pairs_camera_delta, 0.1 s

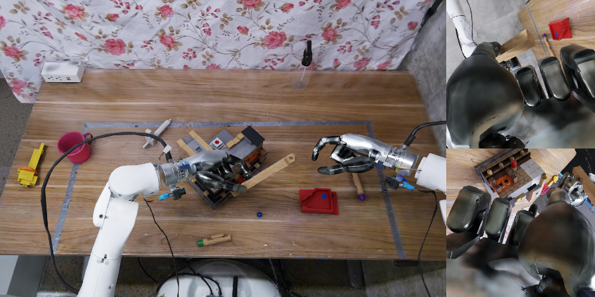R 235 38 839, -88 43 19, 21 73 -66, 26, tips 1 -153 238, 3 -187 239, 9 -150 145, 31 -152 139, 49 -153 126. L 56 89 816, 84 52 -15, 40 -42 81, 15, tips -30 159 223, -30 185 222, -17 159 128, 3 163 122, 21 171 111. Camera 1041, 0 -49 -87

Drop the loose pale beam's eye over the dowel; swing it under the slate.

R: position x=-30 y=-9 z=-3 rotation rx=-3.9 ry=-6.9 rz=+2.2 grip=+3 thumb thumb_x=+0 thumb_y=+0 thumb_z=+0 index index_x=+0 index_y=+0 index_z=+0 middle middle_x=+0 middle_y=+0 middle_z=+0 | L: position x=-22 y=-11 z=-4 rotation rx=-7.1 ry=+6.4 rz=-3.1 grip=-15 thumb thumb_x=+0 thumb_y=+0 thumb_z=+0 index index_x=+0 index_y=+0 index_z=+0
